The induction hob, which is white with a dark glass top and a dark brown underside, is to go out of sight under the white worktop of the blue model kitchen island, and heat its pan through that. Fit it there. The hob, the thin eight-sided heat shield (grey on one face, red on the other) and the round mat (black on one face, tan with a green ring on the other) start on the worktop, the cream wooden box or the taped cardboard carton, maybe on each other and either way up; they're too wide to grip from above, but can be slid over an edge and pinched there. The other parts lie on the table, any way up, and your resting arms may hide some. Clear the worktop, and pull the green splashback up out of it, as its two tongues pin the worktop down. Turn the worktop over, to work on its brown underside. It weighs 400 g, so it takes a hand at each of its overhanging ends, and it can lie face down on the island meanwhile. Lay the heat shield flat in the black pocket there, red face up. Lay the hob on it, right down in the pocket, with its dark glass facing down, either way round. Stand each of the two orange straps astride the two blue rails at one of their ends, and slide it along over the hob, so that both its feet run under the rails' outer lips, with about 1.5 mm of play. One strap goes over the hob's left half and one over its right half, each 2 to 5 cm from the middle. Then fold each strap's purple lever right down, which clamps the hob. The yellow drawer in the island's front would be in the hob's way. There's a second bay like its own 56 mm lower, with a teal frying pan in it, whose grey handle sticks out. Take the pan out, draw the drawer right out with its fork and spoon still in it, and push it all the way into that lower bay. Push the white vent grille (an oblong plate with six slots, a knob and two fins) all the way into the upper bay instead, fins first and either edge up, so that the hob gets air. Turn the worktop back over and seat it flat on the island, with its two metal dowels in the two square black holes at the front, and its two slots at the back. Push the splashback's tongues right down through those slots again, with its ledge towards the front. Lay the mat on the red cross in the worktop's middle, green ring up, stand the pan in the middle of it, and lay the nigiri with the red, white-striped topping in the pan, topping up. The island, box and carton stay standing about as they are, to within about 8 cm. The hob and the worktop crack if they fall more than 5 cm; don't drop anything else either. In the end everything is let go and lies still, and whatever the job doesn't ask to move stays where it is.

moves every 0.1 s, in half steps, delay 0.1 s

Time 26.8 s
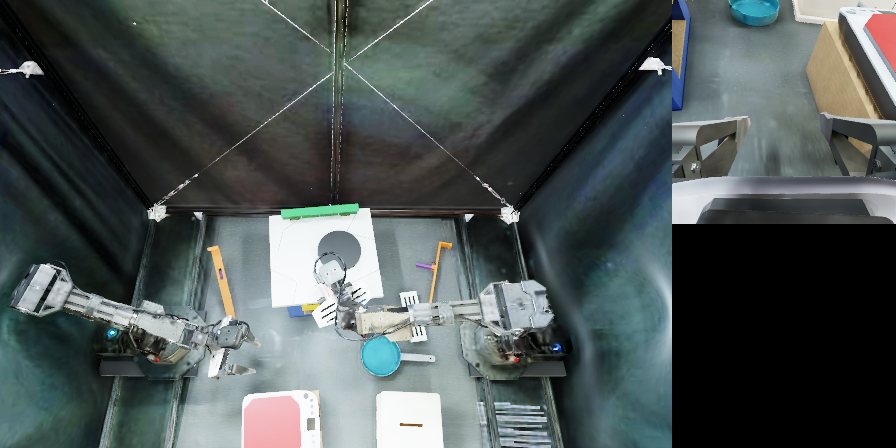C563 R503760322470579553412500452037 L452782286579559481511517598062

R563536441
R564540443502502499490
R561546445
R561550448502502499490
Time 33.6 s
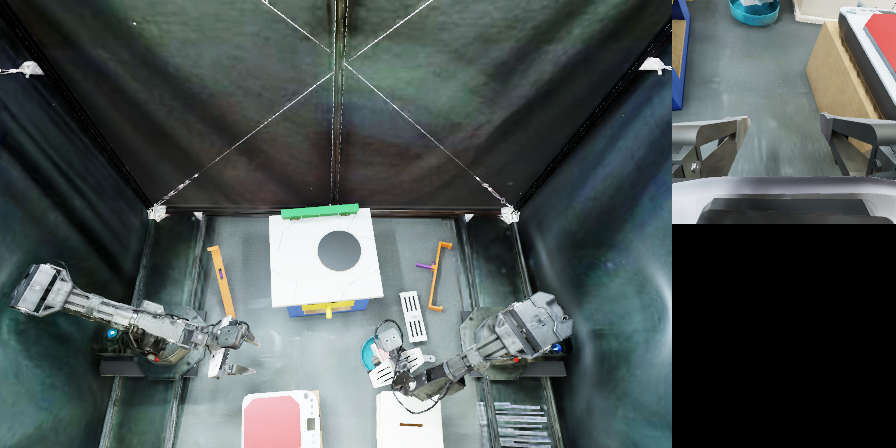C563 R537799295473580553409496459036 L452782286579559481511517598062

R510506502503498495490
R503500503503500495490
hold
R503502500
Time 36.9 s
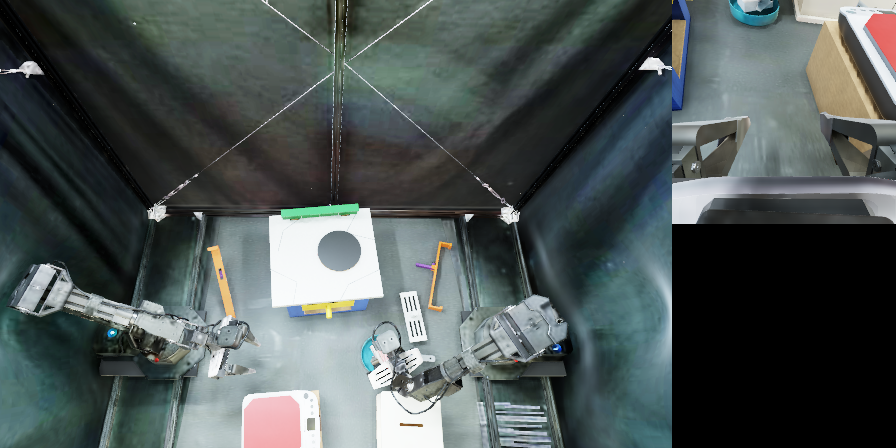C563 R537803295473580553410499456036 L452782286579559481511517598062

R500514503
R501514504
R500514506
R500512506
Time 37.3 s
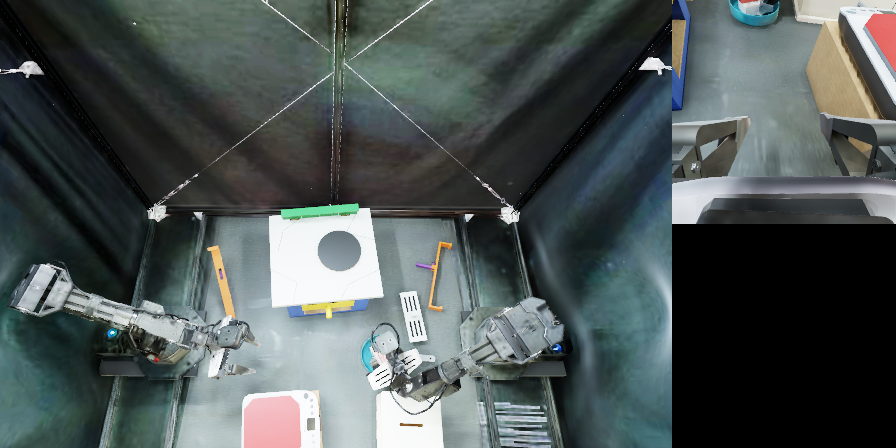C563 R536805294473581553411500455036 L452782286579559481511517598062

R500506506
R500502506
R500500506
R501500504
R501500504
R501500504
R501500504
R501500504
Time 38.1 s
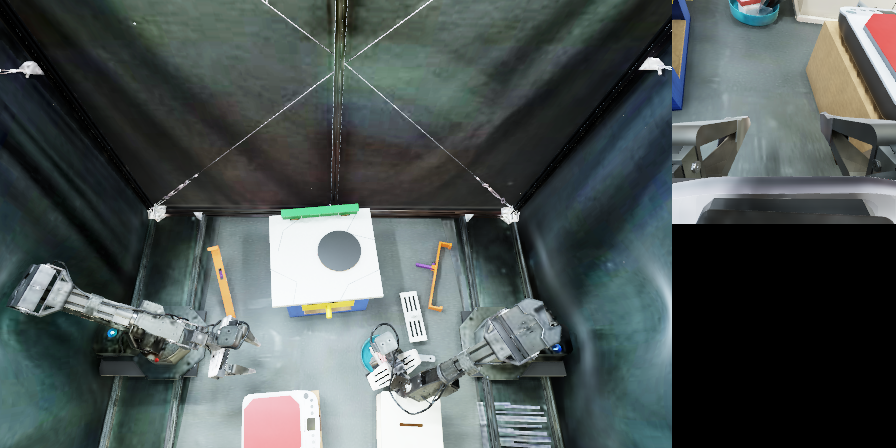C563 R536807294474581553410500455036 L452782286579559481511517598062

R501500504
R501500504
hold
hold
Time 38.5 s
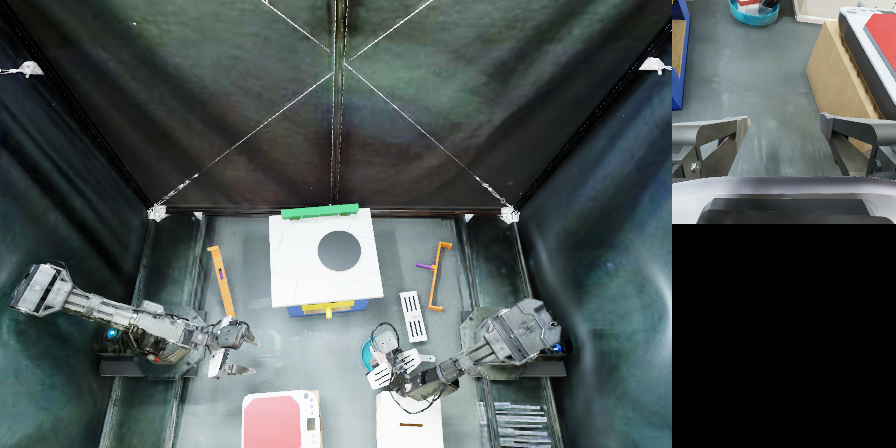C563 R536807295474581553410499456036 L452782286579559481511517598062

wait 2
L514482520504496502500
L528464539508492506500
L540448550510488505500
R499494498498498501517 L543444553505486506500
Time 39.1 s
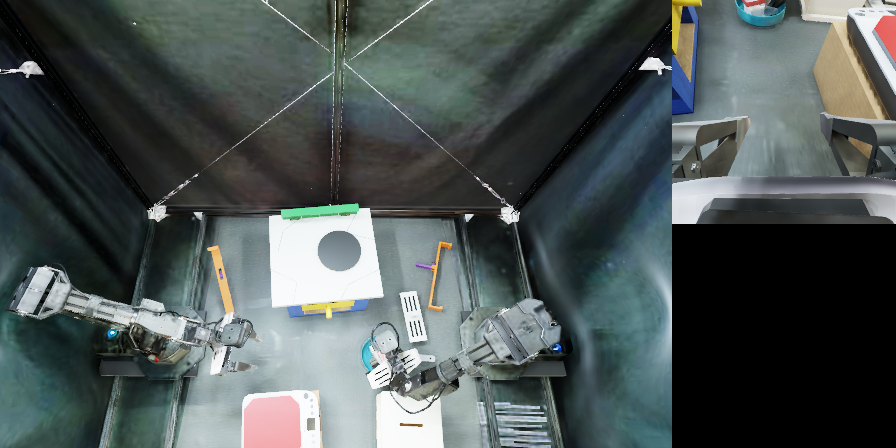C563 R536807295474581553410499457036 L454780290577562485509512599062

R500490500498498501517 L544440554504488505500
R500488500498498501515 L543444553504490505500
R500448500 L546438563505488506493
R500412500 L551432572508490506493
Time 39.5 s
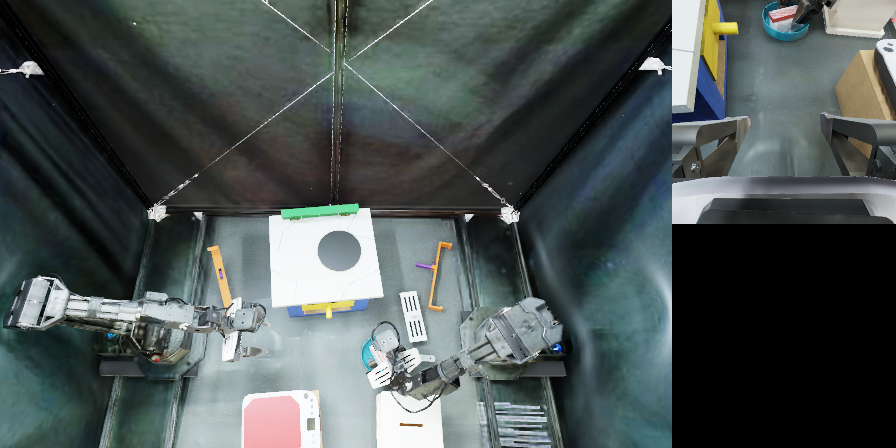C563 R537805295474581553410499456052 L461772298575566492503509600060

R511400501495494497500 L548438575507490505492
R517406501490490495500 L543448571505492503495
R524414500488486495500 L539454564503494503500
R516438500490490498500 L529464546
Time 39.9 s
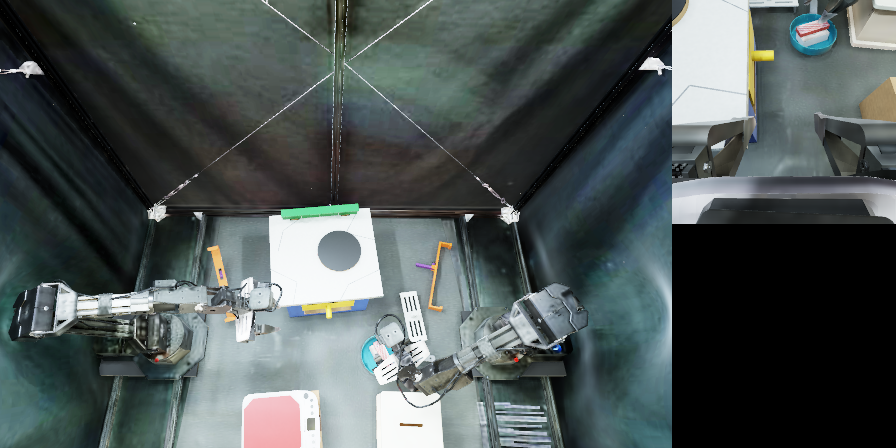C563 R540791296475583549412502452052 L468764310571570498498506600051

R521442500489490496500 L528466548503496500500
R532440504488486492500 L528466555504496502500
R539430506486482493500 L533464566504494502500
R530446504490488495500 L526468552
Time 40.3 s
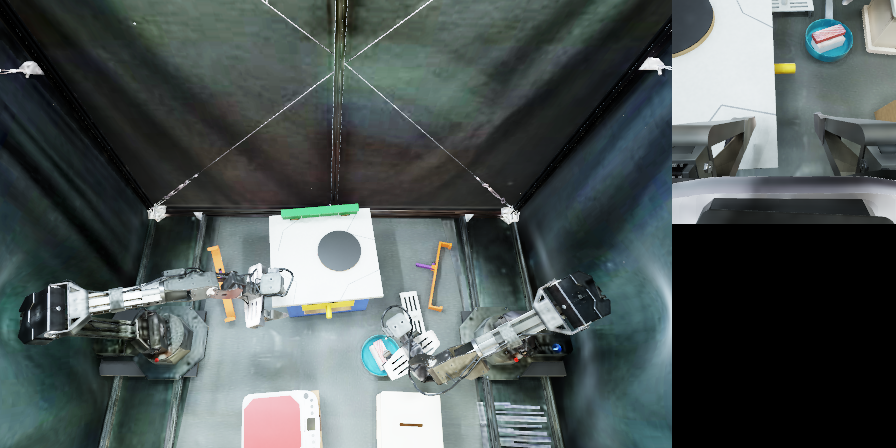C563 R545780296474587542417502445052 L472761318569573500496504600051

R532450504489488493500 L526468552502496499493
R538444504488484492500 L528466557503498500493
R542432506486482493500 L531464571503496500500
R528444502489486496500 L524468556
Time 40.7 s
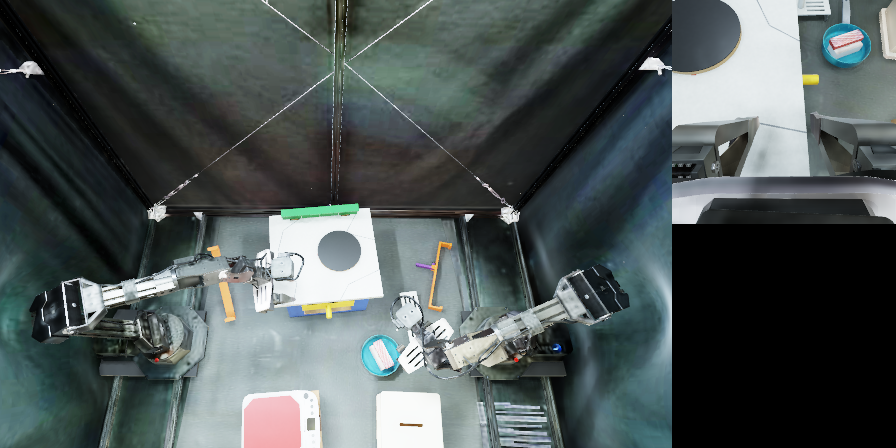C563 R553771298476591534422503438052 L476759327566575501494504600045

R527444501487486498500 L523468554503498500500
R533436501486484496500 L527468559
R538428504485482495500 L530466569503498500500
R527444501489486496500 L521468556
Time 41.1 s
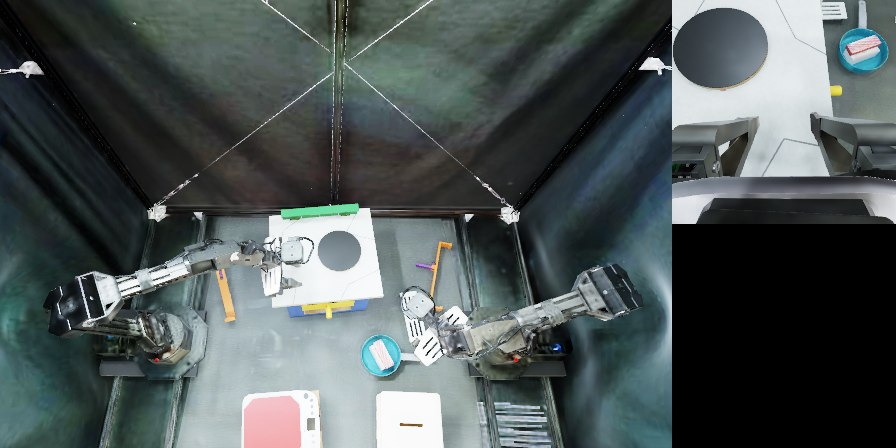C563 R560761299477594526428502430052 L481757336564577501494503600045

R527442501487486498500 L521470553503498497500
R533436501487482498500 L524472559504498499500
R539428506486480496500 L527472569503498500500
R528444502489486496500 L520474554
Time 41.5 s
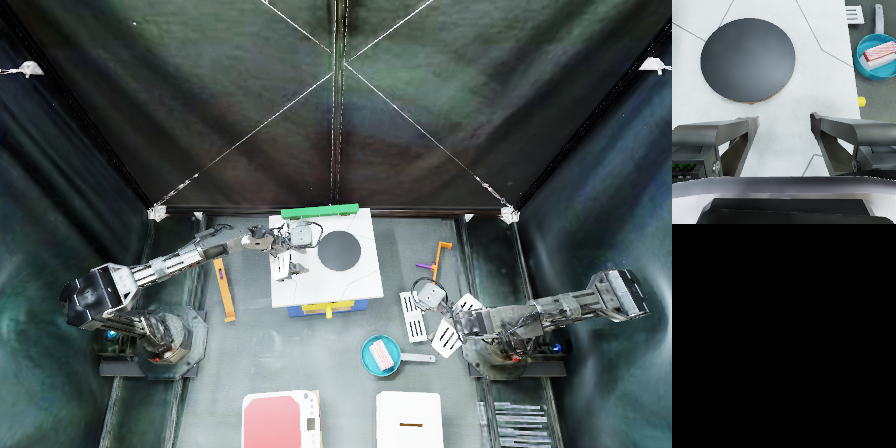C563 R569750301479597516437499423052 L485756347562579502493503600045

R523450502490488498500 L514482541
R520452499490486498500 L512488532503500497500
R520454499490486498500 L511492528
R516460500492490499500 L508490525
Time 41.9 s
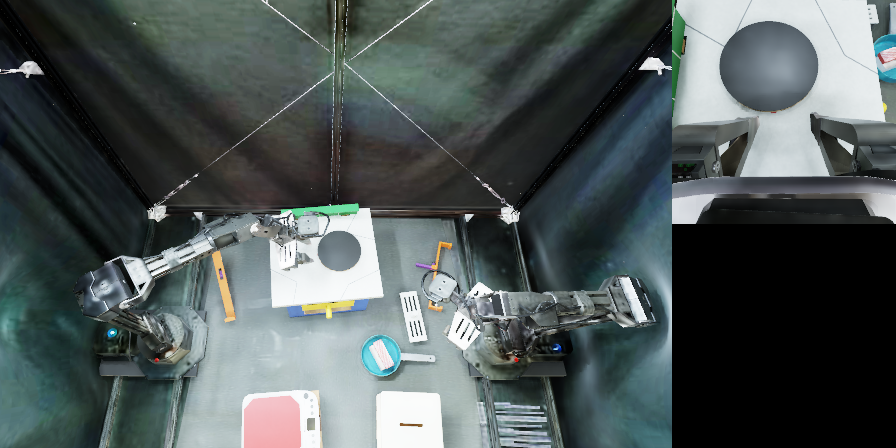C563 R574743301481598510441497419052 L487757352560580502493504600045

R511466498494490500500 L508486522505498496500
R503474497496492501500 L507480518503498495500
R500478497496494501500 L505482512505498493500
R499480498496494501500 L503484510505498493500
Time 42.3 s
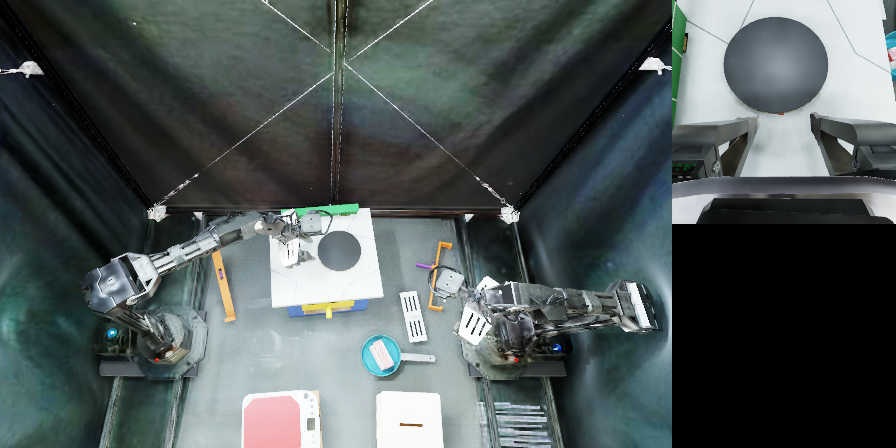C563 R577739302482598506444495417052 L488759354560580501493504600045

R499480498496494501500 L502486509503500495500
R499480498496494501500 L500490506
R497480497497494503500 L498492504
R496482498498494501500 L497494503
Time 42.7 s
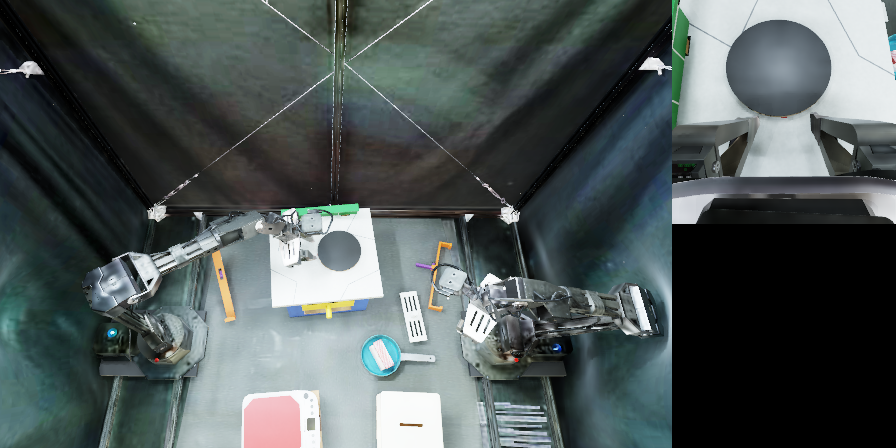C563 R579737302483598504446494416052 L488760355560580502493503600045

R496484498498494501500 L498494504
R494486500 L498490504
R492490499 L498486504
R490492498 L498484504
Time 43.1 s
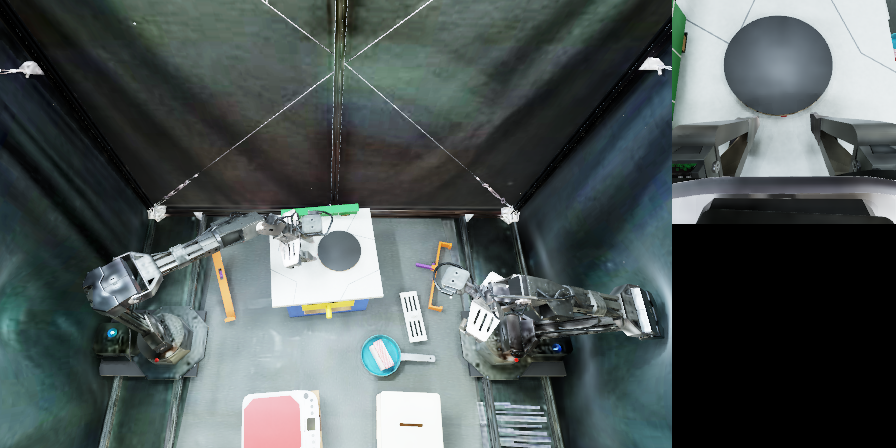C563 R580736302483598503447494415052 L488761355560580502493503600045

R489492496 L498486504
R489492496 L498486504
R489492496 L498484504
R489492496 L497484503
R489492496 L497484503
R490494498 L497484503
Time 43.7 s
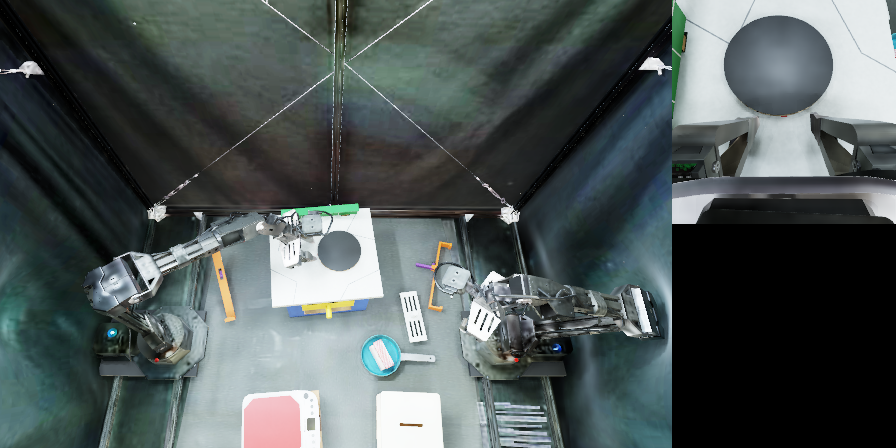C563 R580735302482598503447493415052 L488762355560580502493503600045

R492498497 L498482504
R493500498 L498482504
R494500500 L497484503
R496500501 L498484501
L498486501
L498488501
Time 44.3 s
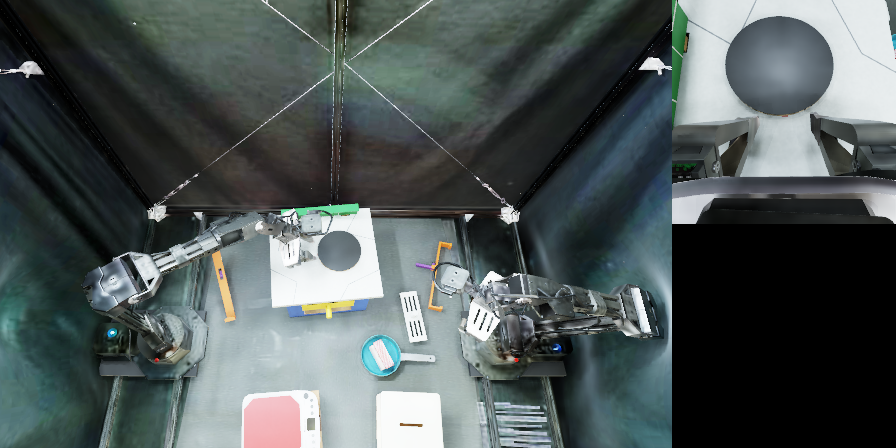C563 R579734302482598503448493415052 L488761355561580502493503600045

L498488501
L498488501
L500490503
L500492500
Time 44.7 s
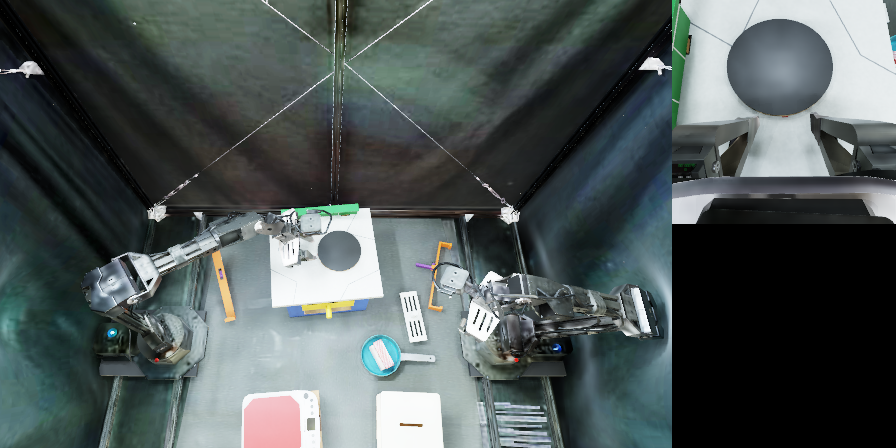C563 R579735302482598503448493415052 L488760355561579502492503600045

hold
L500496503
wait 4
L500508500
L497520500
L497520500
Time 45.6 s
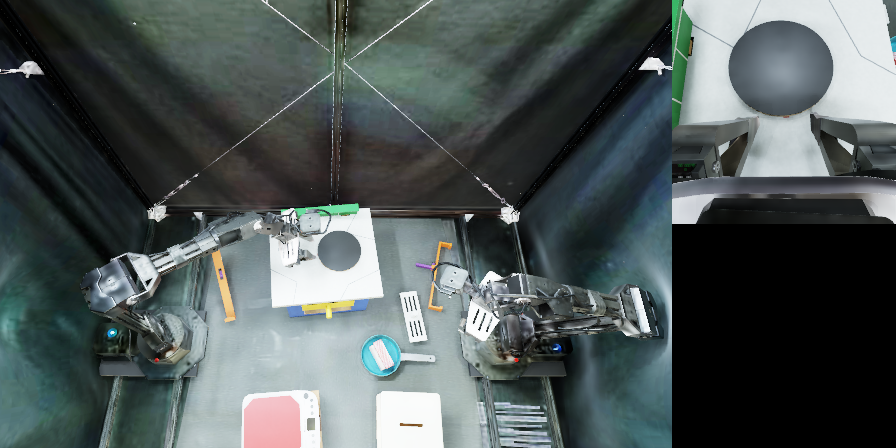C563 R579735302482598503448493415052 L488760355562579503493502600045

L496522501500498500500
L497522500
L496524501
L497518500
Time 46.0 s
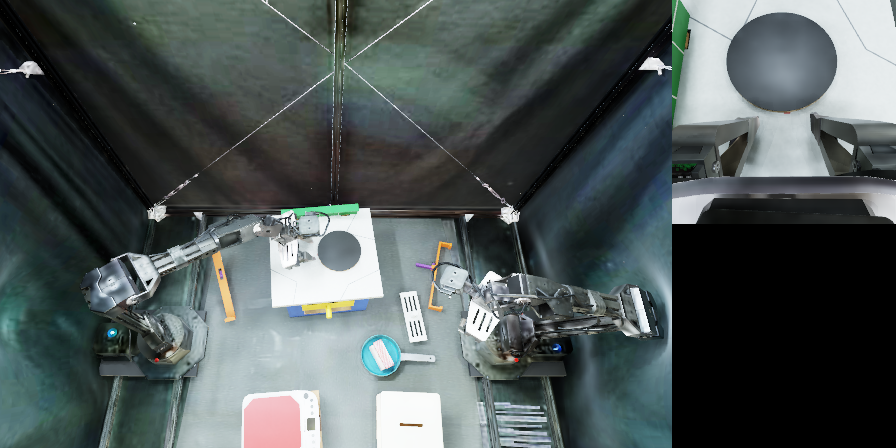C563 R579735302482598503448493415052 L487763355562578504492502600045

L498518501
L497522500
L497524500500500500500
L496524501
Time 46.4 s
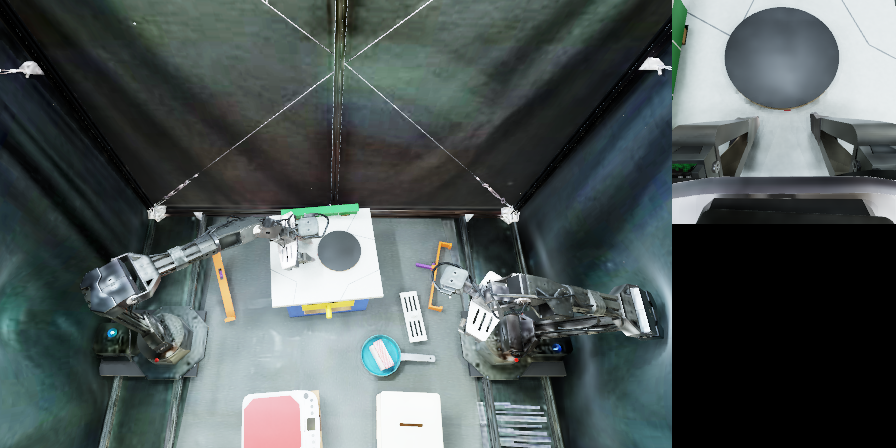C563 R579735302482598503448493415052 L487765355563578504492501600045

L498518501
L498512501
L500512500
L499512498
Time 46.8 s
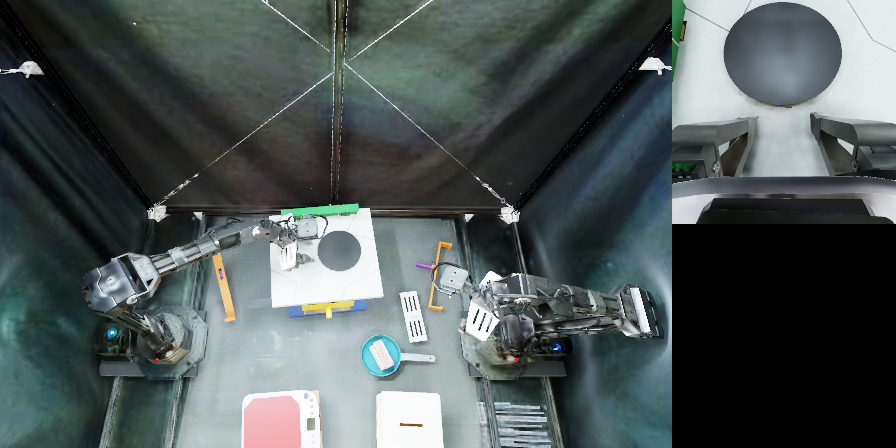C563 R579735302482598503448493415052 L487767355563578504492501600045

L500510500
L499510498
L499510498
L499510498
L500510500
L499510498
L499510498
L499510498
L500510500
L500510500
L500508500
L500508500
L500508500
L500508500
L500506500
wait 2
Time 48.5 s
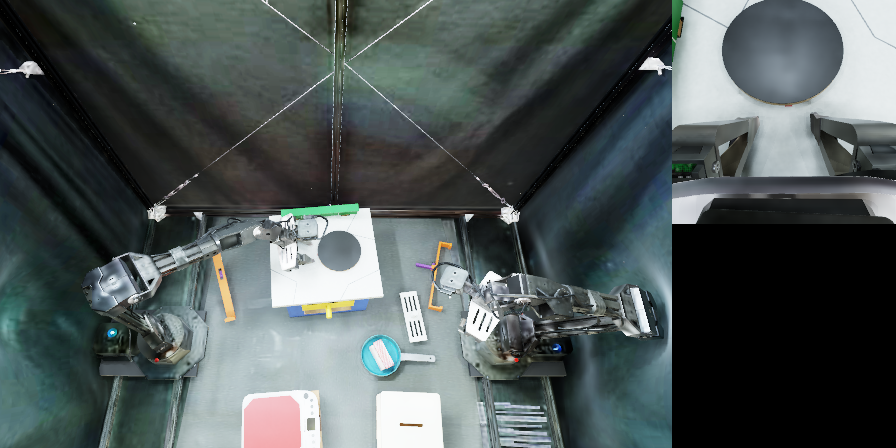C563 R579735302482598503448493415052 L487767355563578504492501600045

hold
L500504500
L502506499
L502506499
L499506498
L499504498
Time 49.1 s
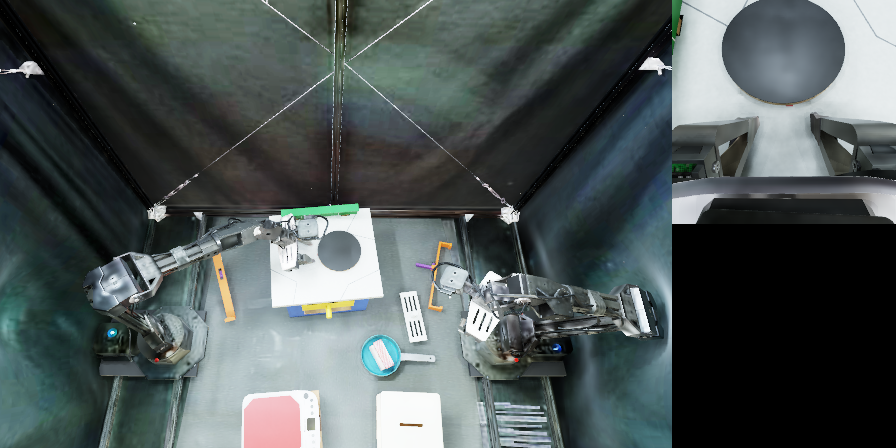C563 R579735302482598503448493415052 L487768355563578504492502600045

L499504498
L499504498
L499504498
L499504498
hold
L497502497
L497502497
L500502497
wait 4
L513502500
L530500501
L542498503
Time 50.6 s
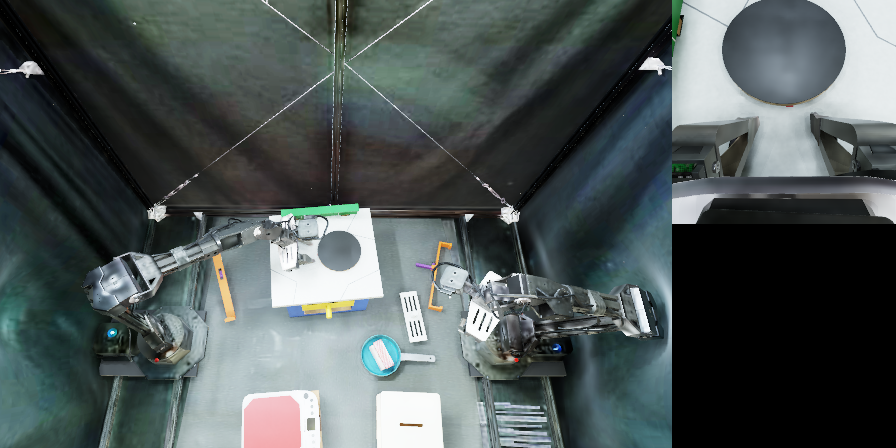C563 R579735302482598503448493415052 L488768356563578504491501600044

L548498501
L554500498
L554498498
L554498496
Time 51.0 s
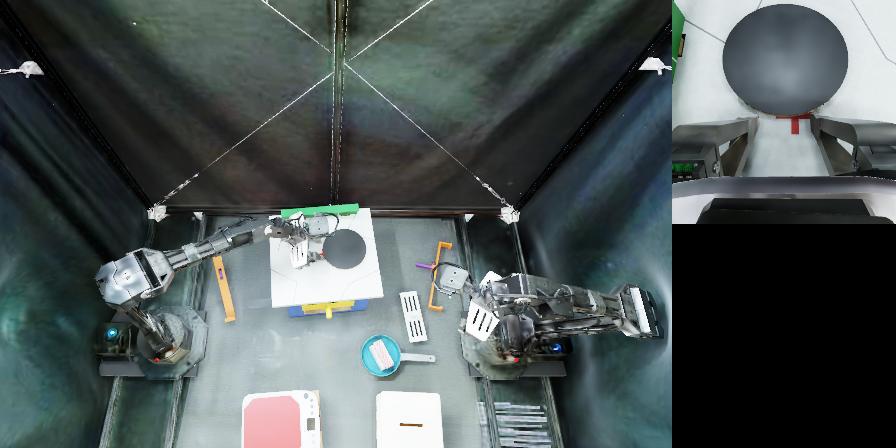C563 R579735302482598503448493415052 L494768358563578505491501600044

L553500494
L539502493
L536504493
L534502494
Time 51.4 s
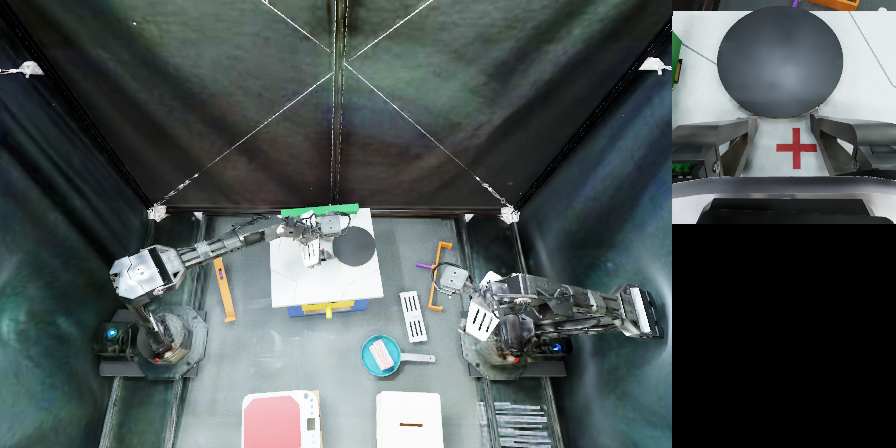C563 R579735302482598503448493415052 L501768359563578505491501600044

L535502491
L526502491
L523498490
L522498489
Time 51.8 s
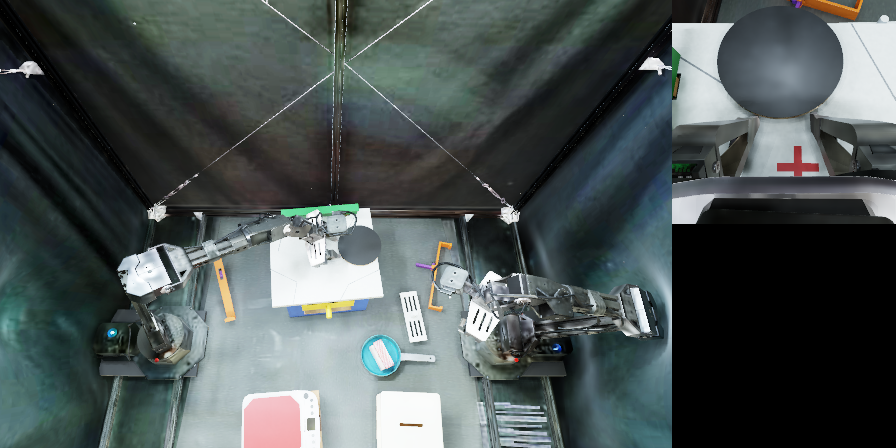C563 R579735302482598503448493415052 L505768359563578505491501600044

L522496489
L519494489
L515492487
L512494490
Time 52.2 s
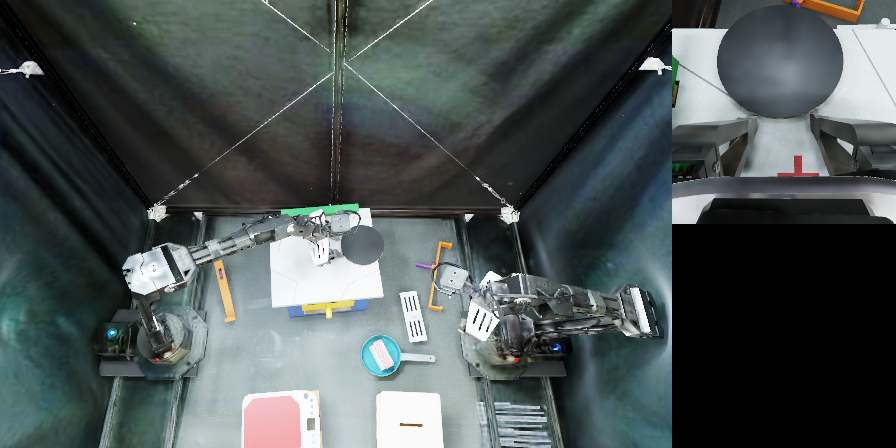C563 R579735302482598503448493415052 L507768359562578505491501600044

L511492488
L510494487
L510490487
L500500500500500500500
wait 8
L500500500
hold
hold
hold
hold
hold
hold
hold
L506500500
L511500501
L511496504
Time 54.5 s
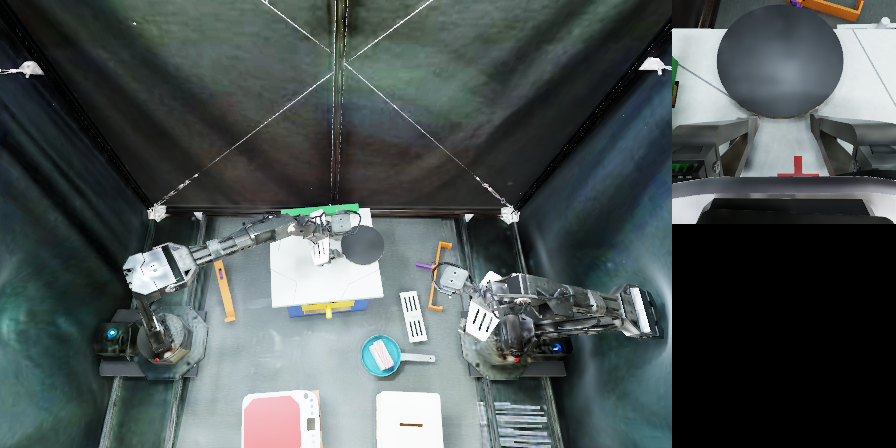C563 R579735302482598503448493415052 L507768360562578505491501600044

L508498501
L504496499
L504494499
L503494500
L500500500
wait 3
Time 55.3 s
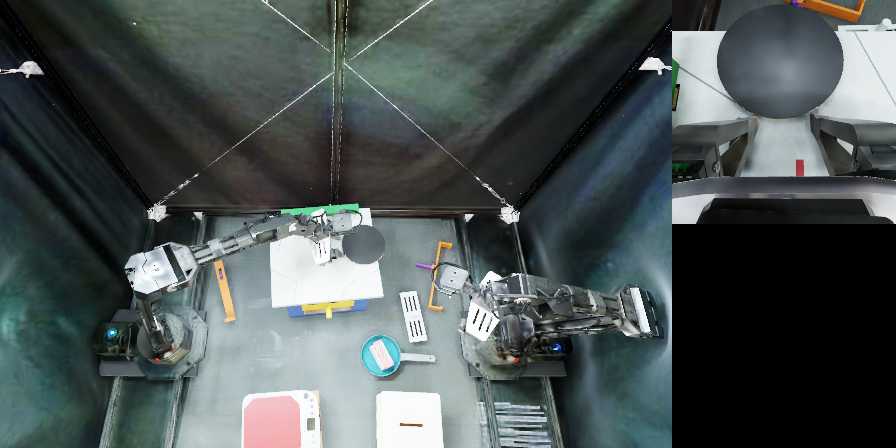C563 R579735302482598503448493415052 L508768360562578505491501600044

hold
hold
hold
hold
hold
L500500500
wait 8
R488510523491510508500 L493478498
R475522548485518516500 L485454497
R476522549486522515500 L485452497
R475524548487520516500 L487424503
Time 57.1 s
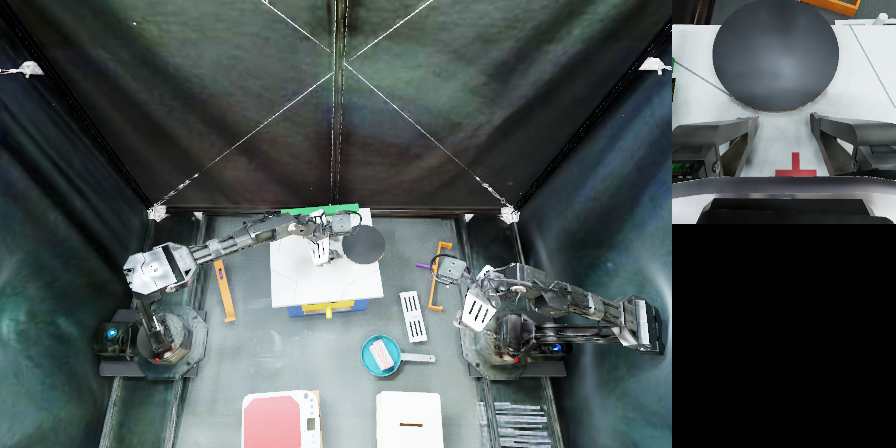C563 R576736307476597499444485419052 L506768359560580503492502600044

R472528548484518519500 L487402509503496495500
R477528546485518516500 L488406510503494495500
R476530552483520517495 L466418513500486500500
R470532554480520520495 L446430514497480505500
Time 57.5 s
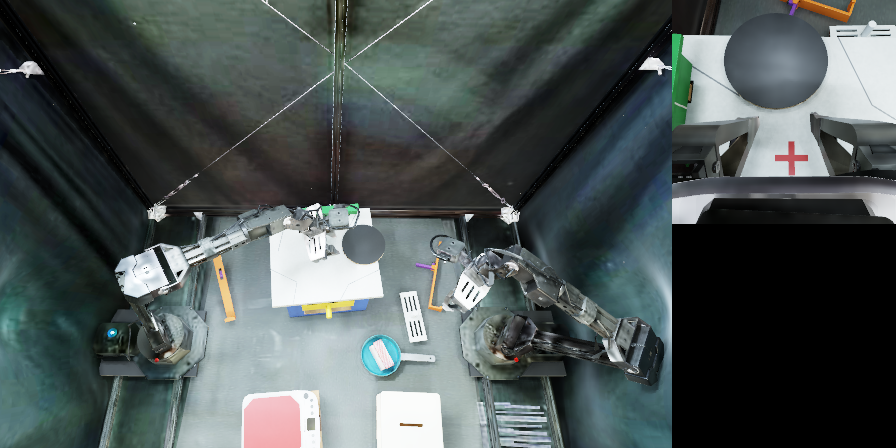C563 R571740316465593494437471428051 L502758358558582503489504599044

R477528546482518516500 L453438516497482503500
R476528549482518518495 L445444518498480504500
R472530553480518523500 L435446516497478505500
R478526548483516517500 L445452513498482504500
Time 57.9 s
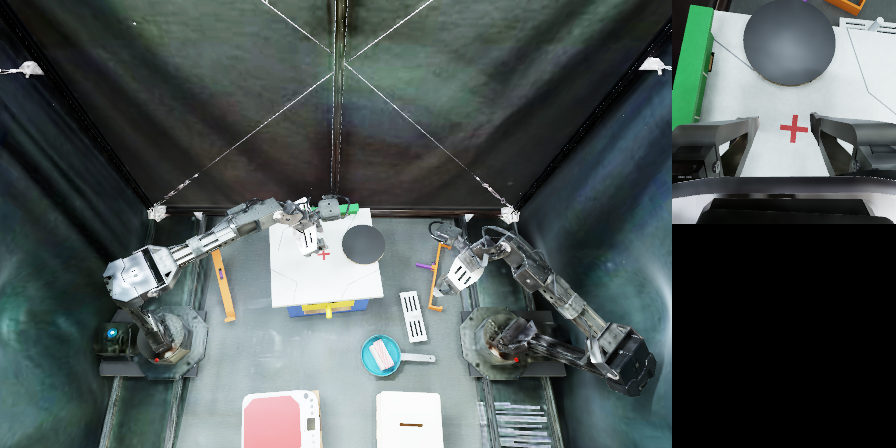C563 R567743325455589490434459438045 L494752359552585506479506597044

R479526549482518518500 L439458512498482507500
R475528553480518523500 L431462512496478511500
R481524545483516520500 L443466510497482508500
R481526548483518520494 L437464512497480508500
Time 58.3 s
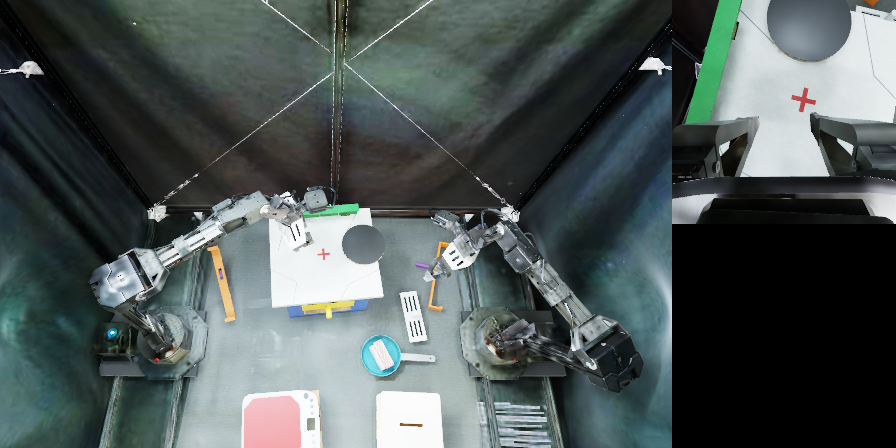C563 R563747335444582486433445450044 L484747360546589509467508594044

R476528555481518524494 L428466511495476510500
R481522545484516521500 L441468511498480507500
R481522548483518523495 L438468511499480508500
R476526552481518527500 L430468510496478511500
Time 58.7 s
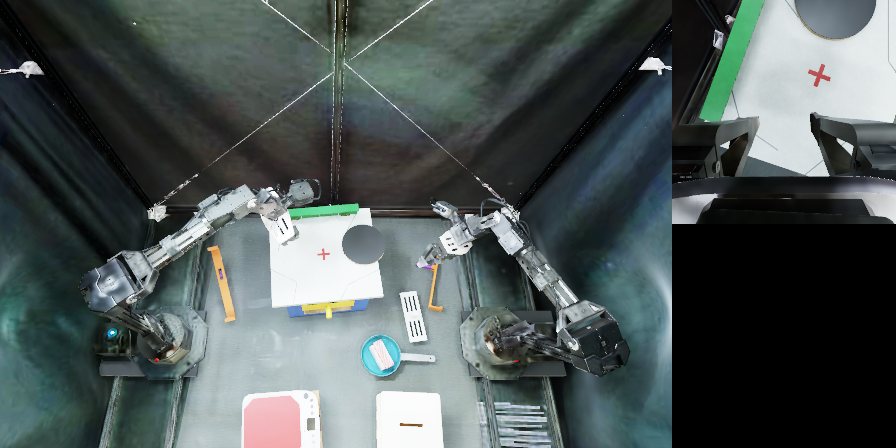C563 R560751344433573485435433463038 L474743361538592510456508590044

R482520544486514520500 L443470510498482507500
R481522545484516521500 L438468511498480507500
R476524552482518526500 L430466510498476510500
R483520541486516520500 L444468508499480508500
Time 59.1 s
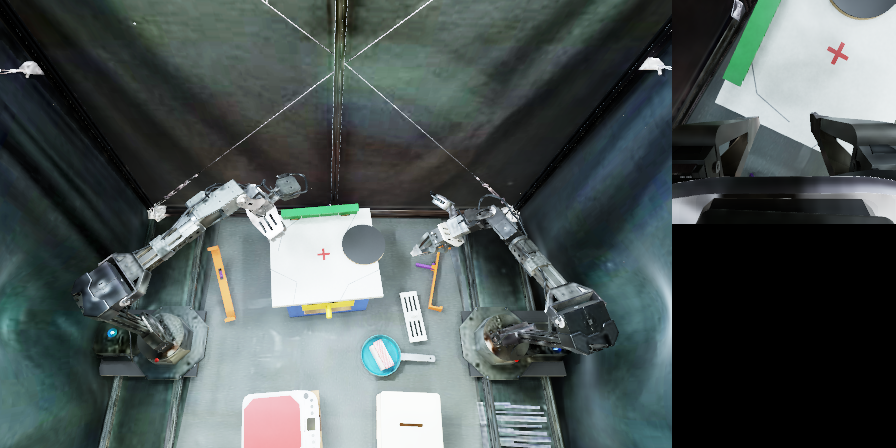C563 R556756354422561486443421478035 L462740361529595511445507583044

R480518541484518521500 L443468510499480508500
R474518541484518524500 L441466508499478508500
R477518535487516522500 L445468510500480506500
R477516528489514518500 L451470510500482506500
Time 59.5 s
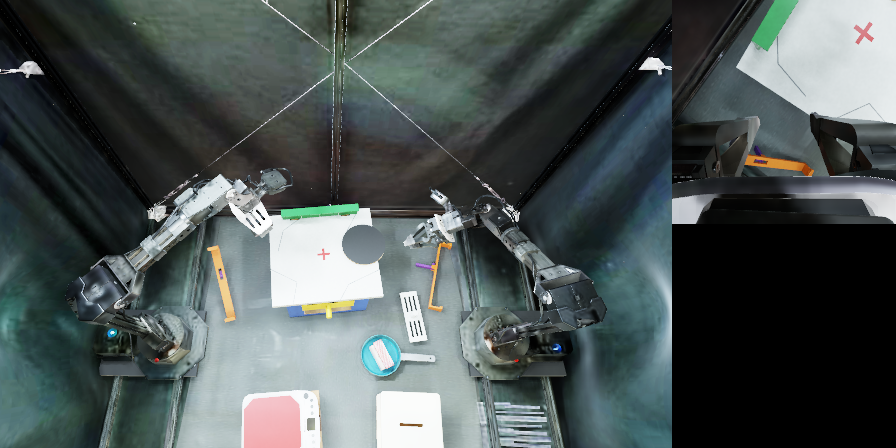C563 R553759361415551489450414490035 L454738362521597511436506577044

R473514518492510515500 L458474510500484506500
R472512513493508514500 L462472508501486504500
R475508505493506511500 L470476508503488503500
R476506497495502507500 L477476507503490500500
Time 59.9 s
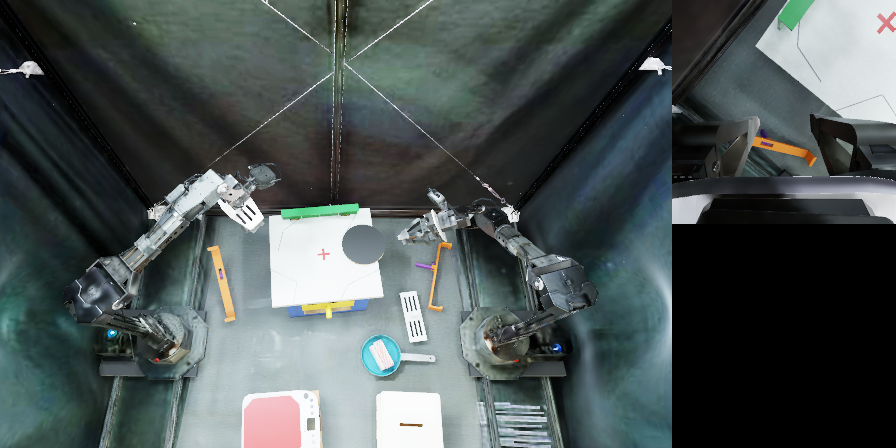C563 R549762367411544493456410498035 L448735362516598510430504572044

R481502493 L482480507504492499500
R481502490 L487482509504494499500
R484500490 L488482508504494499500
R484498490 L488482508504494499500
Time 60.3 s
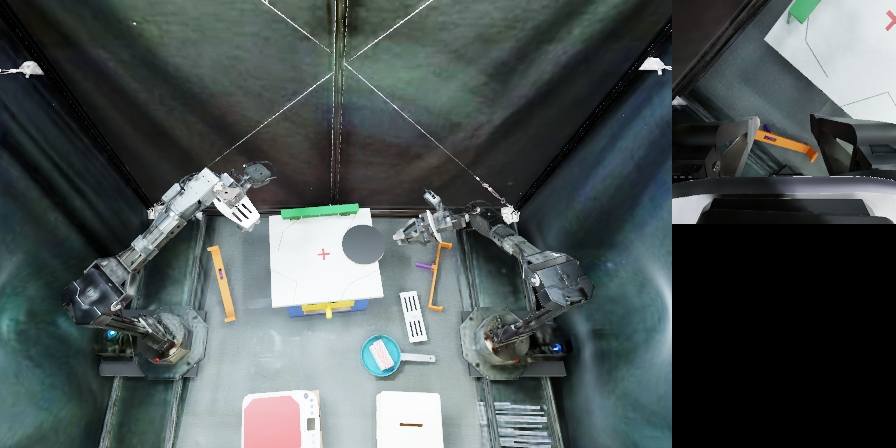C563 R546764367410543493457410501035 L445735362514599510428503570044

R484498490 L488482508504494499500
R484498490 L490482506504494499500
R489496491 L492484507504494499500
R493494492 L495484507503496497500
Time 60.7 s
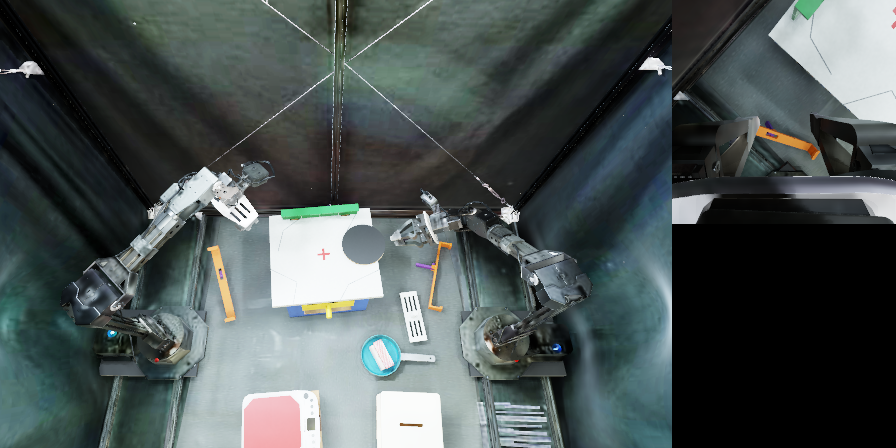C563 R544765366410543493457410501035 L444734362512599510427502568044

R496494493 L498484507
R496494493 L498484507505496496500
R496492493 L498486507
R496492493 L498488507
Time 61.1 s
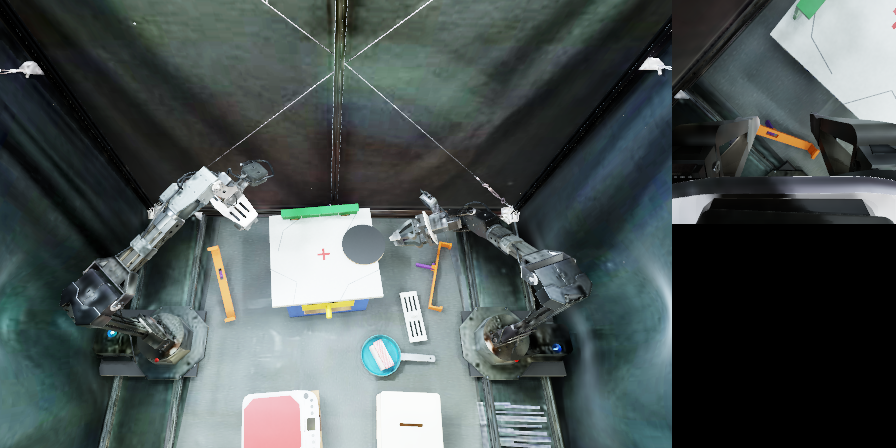C563 R544765366410543493457410501035 L444734362512599510427502568044

R496492493 L498488507
R496492493 L498488507
R496492493 L498488507
R496494493 L497488505
R498496494 L497488505
R499494496 L497488505
R500494497 L498488507
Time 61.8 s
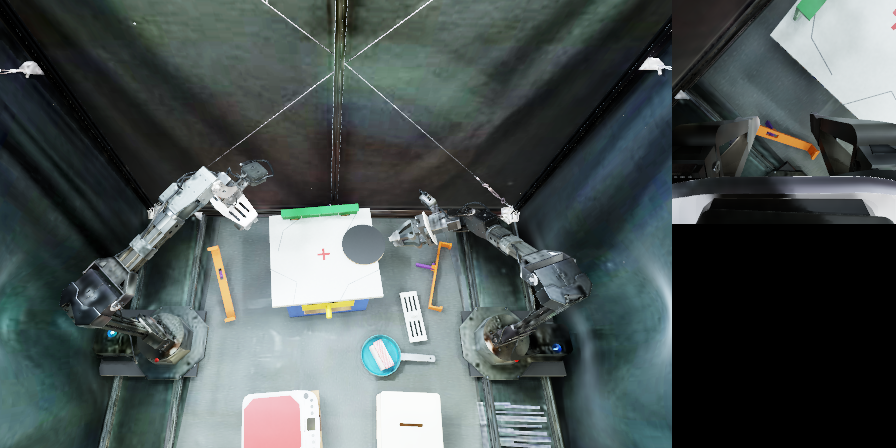C563 R544764366410543492457410500035 L444734362513599510427502568044

R500494497 L498488507
R500494497 L497490505
R500494497 L497490505
L498488507
L498488507
L498488507
L497490505
L497490505
L498490504
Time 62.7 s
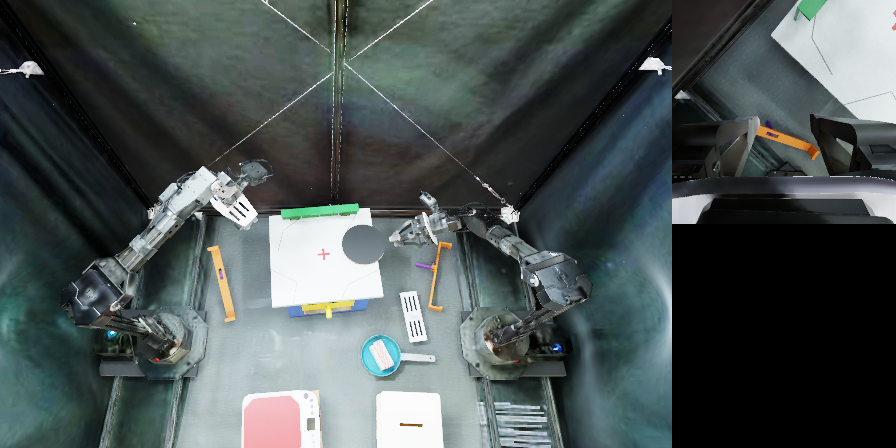C563 R544764366410542492458409500035 L443733362513599510426502568044

L498490504
L498490504
L500490503
R487506500 L498490504
R474510501 L498490504
R477510501 L498490504
R479512503 L498490504
